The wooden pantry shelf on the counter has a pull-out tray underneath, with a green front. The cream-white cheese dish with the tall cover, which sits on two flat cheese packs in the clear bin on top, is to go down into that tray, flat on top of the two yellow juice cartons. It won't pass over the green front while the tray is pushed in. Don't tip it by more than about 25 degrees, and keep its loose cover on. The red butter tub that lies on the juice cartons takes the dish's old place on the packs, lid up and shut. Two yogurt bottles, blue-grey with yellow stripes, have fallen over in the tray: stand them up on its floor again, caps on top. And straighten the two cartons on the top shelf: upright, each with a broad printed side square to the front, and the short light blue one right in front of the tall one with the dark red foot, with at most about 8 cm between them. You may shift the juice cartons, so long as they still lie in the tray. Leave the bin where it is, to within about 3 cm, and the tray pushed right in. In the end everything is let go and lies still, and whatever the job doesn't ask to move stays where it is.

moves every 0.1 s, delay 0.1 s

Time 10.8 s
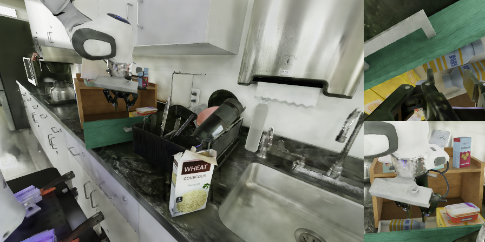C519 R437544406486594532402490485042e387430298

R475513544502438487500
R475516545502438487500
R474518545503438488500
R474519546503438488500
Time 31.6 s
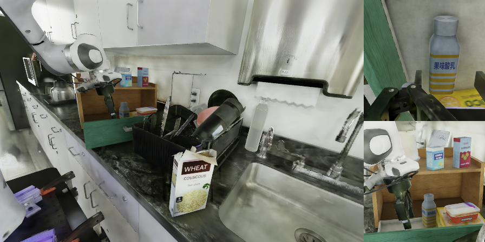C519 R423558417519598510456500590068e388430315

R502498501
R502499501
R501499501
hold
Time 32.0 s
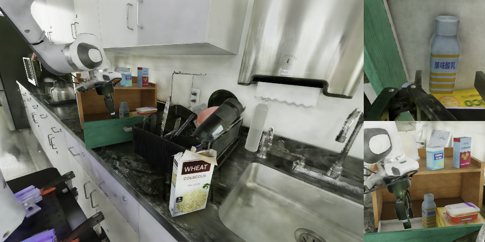C519 R423557417519598509455500590068e388430315

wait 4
R500511502
R500523501
R500534501
R500543502
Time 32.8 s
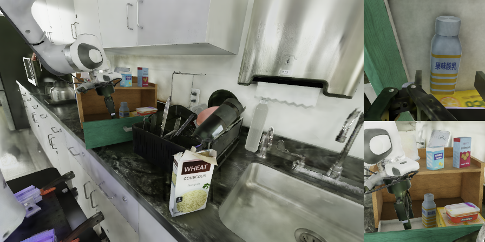C519 R423559417519598509455501589068e389430316

R498544504
R497540505
R496535505
R495531506
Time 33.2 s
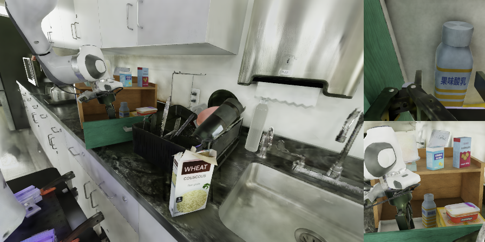C519 R424568416520598507455502589068e394431322

R495522506502501501500
R495516507503501501500
R496510507503501501500
R497507507503501501500
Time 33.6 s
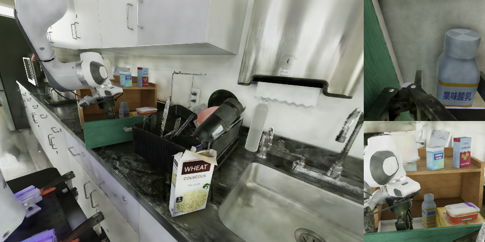C519 R423573416520598507455503589068e398432326

R497506507503501501500
R497506506503501501500
R497506505
R498506503
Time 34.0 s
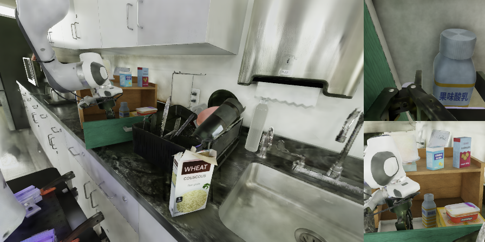C519 R423574417520598509455501589068e399432327

R500504502
R500501501
hold
hold
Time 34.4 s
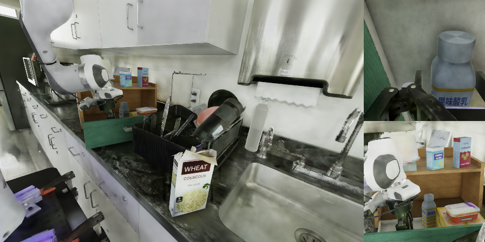C519 R423575418519598509456500590068e400433328

R500498500
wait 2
R499499499
R499499499
R499499499
R500499498
R500499498
R501499498
R501499498
R501499498499500500460
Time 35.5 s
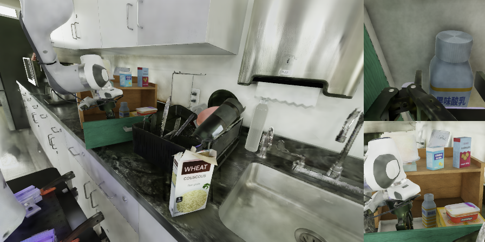C519 R423575418519598510456500590068e400433328

R500498498499500500460
R500498498499500500460
R500499498499500500460
R500499498499500500460
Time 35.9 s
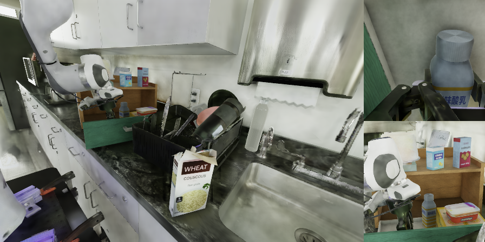C519 R423575418519598510456500590047e400433328

R500499498499500500460
R500486498499500500460
R500473499
R500456500498492495490
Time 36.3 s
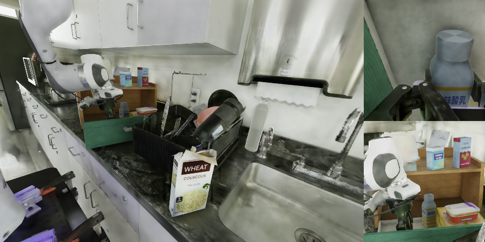C519 R423574417518598508457500590047e399432327

R500443502496484490490
R499451503490469480490
R499463504486458473490
R499478506482450467490
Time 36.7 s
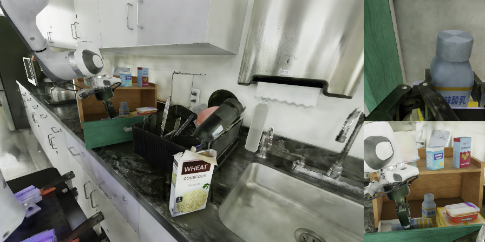C519 R422562417527596506441511580047e391430320

R501487508480447465490
R502491512478446465490
R501492515477446465490
R499493518476446465490
